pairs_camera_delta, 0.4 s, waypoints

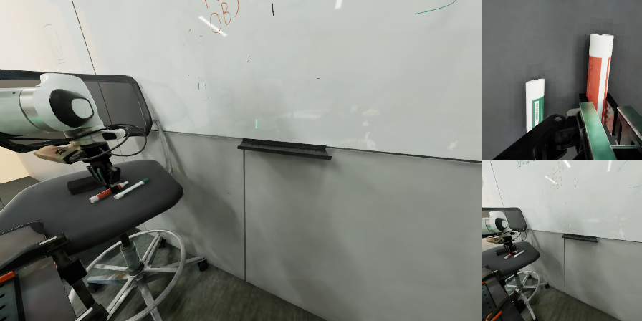R -449 98 539, 4 91 42, -94 -11 33, 19. Camera 302, -2 -93 -38

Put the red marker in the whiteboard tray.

position x=+1 y=-33 z=-17 rotation rx=-0.3 ry=-0.8 rz=+0.0 grip=-19
